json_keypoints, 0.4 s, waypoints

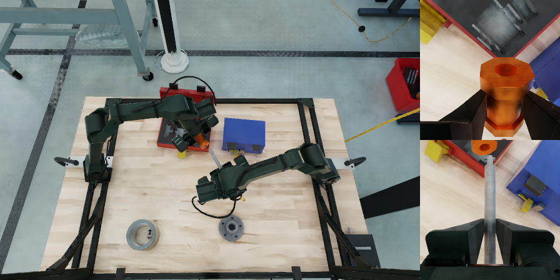R -1 -38 121, 59 10 -80, 46 -86 23, 14. L 117 40 122, -5 -27 -96, 62 -76 18, 28. Camera -304 10 1007, 43 -1 -90, 0 -100 1
{"right": {"points": [-71.9, -50.1, 217.3, -8.7, -23.2, 117.5, 6.9, -52.4, 125.2]}, "left": {"points": [122.4, 71.5, 237.6, 131.6, 21.3, 126.4, 101.9, 57.8, 117.8]}}

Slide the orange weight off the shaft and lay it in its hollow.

{"right": {"points": [-66.8, -88.8, 223.8, -0.4, -67.5, 125.6, 8.7, -84.7, 130.1]}, "left": {"points": [153.1, 80.0, 193.9, 160.6, 45.8, 78.7, 140.9, 49.0, 78.2]}}
